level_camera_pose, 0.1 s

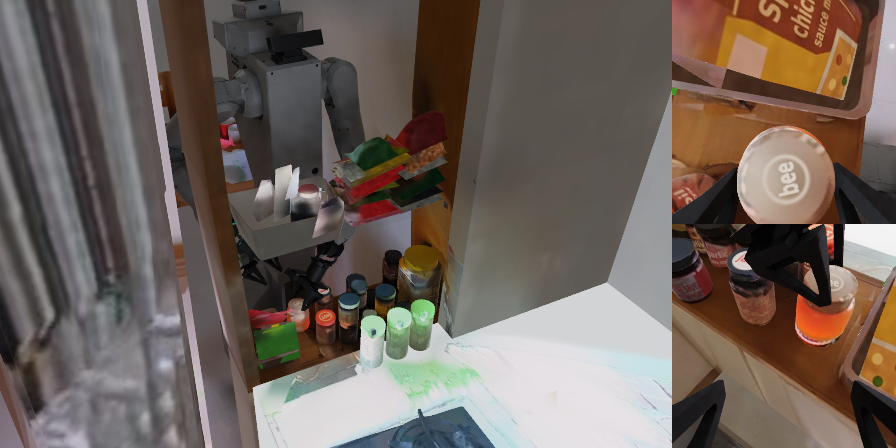R -212 1245 1518, 71 55 -43, -52 1 -85, 83. L -119 1269 1411, -48 81 -35, -60 -1 80, 59. Camera 1374, 0 56 83, 100 0 0
R447811630571555457448501415083 L470817603452581465440499580059

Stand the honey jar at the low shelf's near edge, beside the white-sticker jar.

R447811630571555457447501415085 L470818607453581464440500580042
